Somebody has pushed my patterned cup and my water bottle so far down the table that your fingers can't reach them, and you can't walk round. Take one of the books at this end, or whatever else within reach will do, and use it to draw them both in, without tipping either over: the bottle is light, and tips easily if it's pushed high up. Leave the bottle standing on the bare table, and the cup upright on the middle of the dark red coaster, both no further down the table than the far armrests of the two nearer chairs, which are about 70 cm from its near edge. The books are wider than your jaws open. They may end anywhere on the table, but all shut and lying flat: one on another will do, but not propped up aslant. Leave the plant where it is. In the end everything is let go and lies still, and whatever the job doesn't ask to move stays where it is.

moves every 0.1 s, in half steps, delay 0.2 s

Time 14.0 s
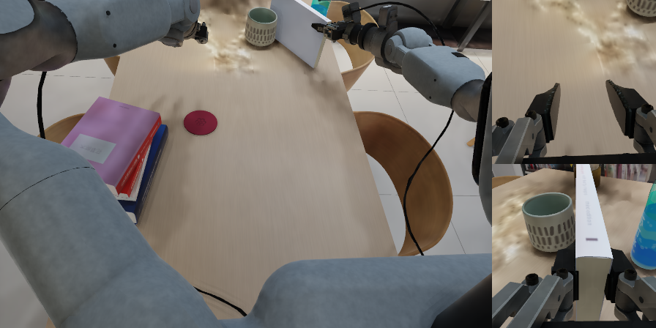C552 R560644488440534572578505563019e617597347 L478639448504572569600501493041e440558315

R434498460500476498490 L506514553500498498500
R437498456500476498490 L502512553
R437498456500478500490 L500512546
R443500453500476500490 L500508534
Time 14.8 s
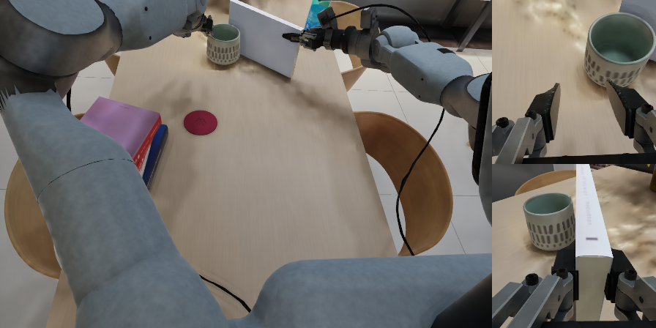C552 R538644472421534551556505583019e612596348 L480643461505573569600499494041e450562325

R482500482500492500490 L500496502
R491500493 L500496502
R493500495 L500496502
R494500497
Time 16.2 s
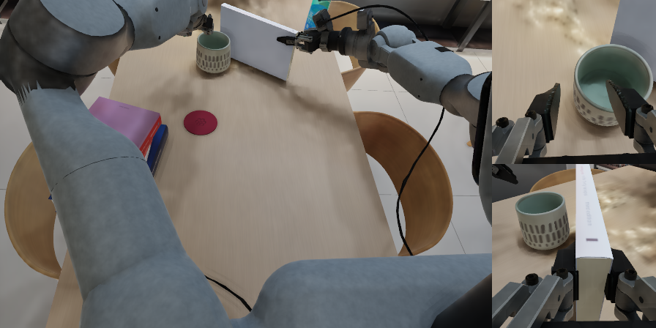C552 R537644469420535549553503585019e616594347 L480646467504572569600500494041e455565328

R583498466500534500490 L487548537
R580498459500534500490 L490546531498496502500
R578496459500534502490 L491536523
R579496465500536502490 L494528517
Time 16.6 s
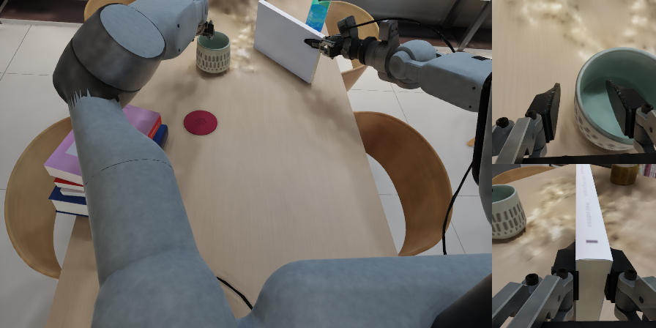C552 R557644468436535568573500568019e638585340 L480655475504572569600500494041e464575334

R576496475500536502490 L493516509500500500485
R573496483500534500490 L494510501500500500484
R572494491502534500490 L494504499500500502472
R575494493502536500490 L496504498500500502480
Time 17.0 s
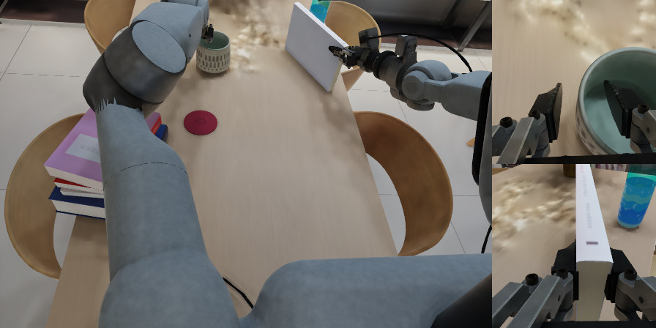C552 R574645463456536583588501547019e652581331 L480659478504572569600500495033e469580337

R567494494500532500490 L498504498500500502479
R557494497500526500490 L498504498500500500488
R540494499502518500490 L496494500500498500492
R530494500502514500490 L496488500500498500492
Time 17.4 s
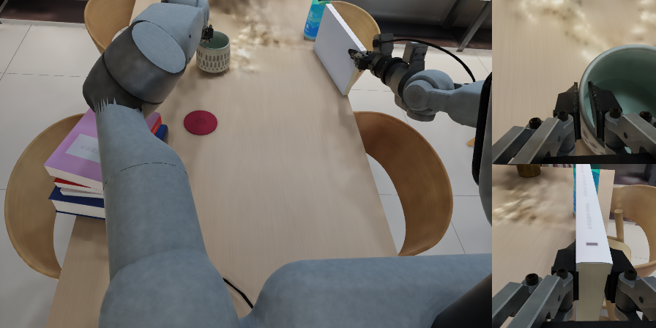C552 R588645462476536590597501525019e657580328 L479659478503572569600500495009e469580337

R516494502502508500490 L500468500500500500492
R508494503 L502450502
R506494503 L501448506
R506494503 L503460504
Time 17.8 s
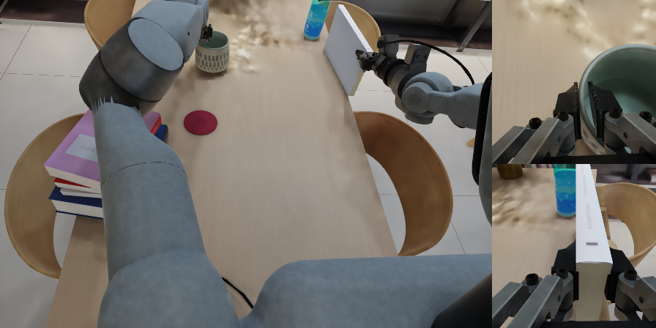C552 R592645462483536592598501518019e657580327 L479657477502573568600501496009e469579337

R506494503 L504480502
R504496502 L504488502
R504496502 L502492502
R504498500 L502492502
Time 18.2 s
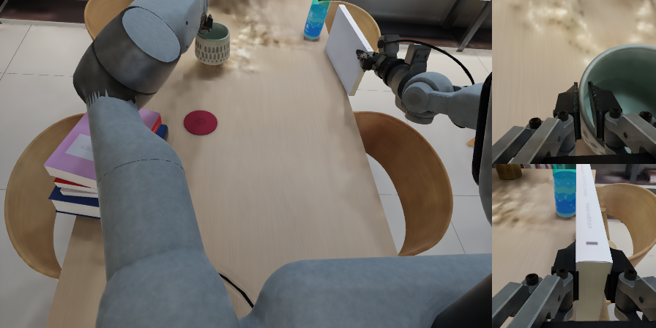C552 R593644462484535592599501517019e657580327 L479652477502573568600501496009e468576336

L501490504
L501490504
L501492504
L502494502
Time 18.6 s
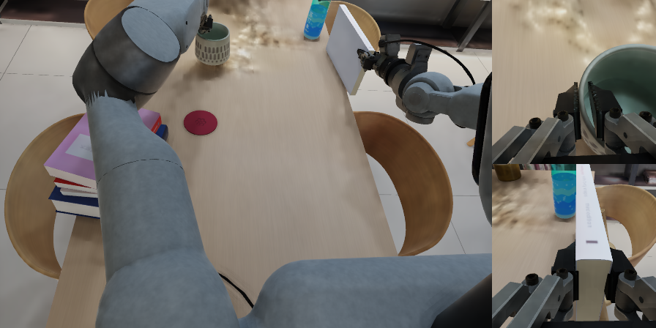C552 R593644462484535592599501517019e657580327 L479652477502573568600501495009e468576336

hold
hold
hold
hold
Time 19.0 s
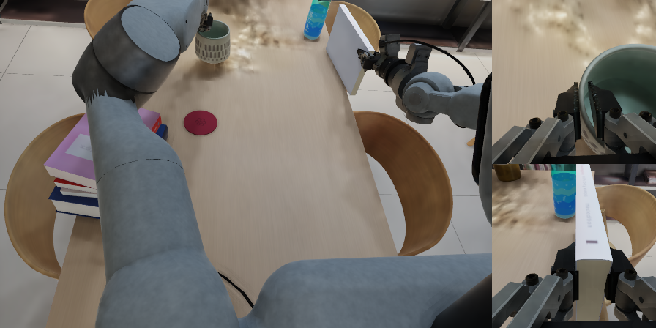C552 R593644462484535592599500517019e657580327 L479651478503572569600501496009e467575336

R499500512 L501500490500502500492
R499500524 L500500480500506500492
R498500550 L499500456498512500492
R500502568 L500500436498518500492
R500502585 L501500413498522500492
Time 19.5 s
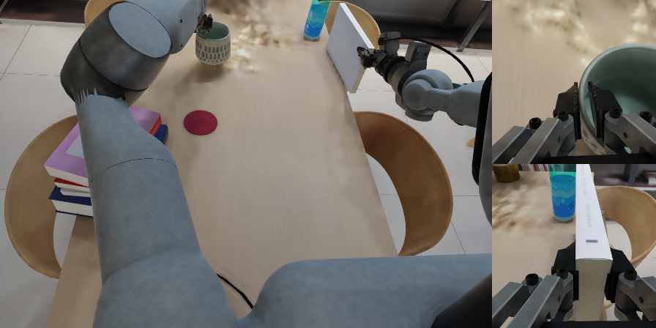C552 R593644465484535592599500517019e655580329 L479651475505572569600500493009e463573334

R503502589 L506502402500526500492
R502502579 L509502396498528500492
R504502567 L509504394498526500492
R512502552500494502490 L507500396498526500492
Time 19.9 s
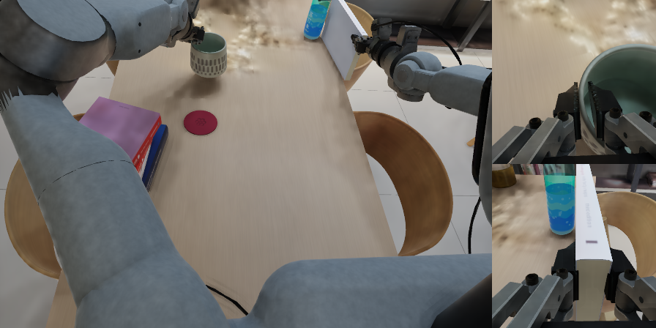C552 R592644483483535592598500518019e644584337 L478650456517572567597500475009e446563322

R517500540500486502490 L507502396498526500492e428492429
R534502534500480504490 L506506404498524500492e436502434
R537502531500474504490 L507508410498520498492
R530502522500474504490 L509514427500516498492
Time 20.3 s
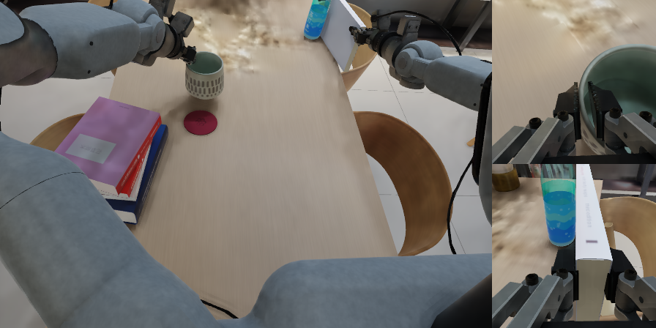C552 R592644490475535590597502526019e638587340 L478650439526573564592501461009e434559310

R520500517498478502490 L504522436500514500492
R492502503498480502490 L504528450498510500492
R471502492500480502490 L503528462498506500492
R452502482500480502490 L503524476e486518486
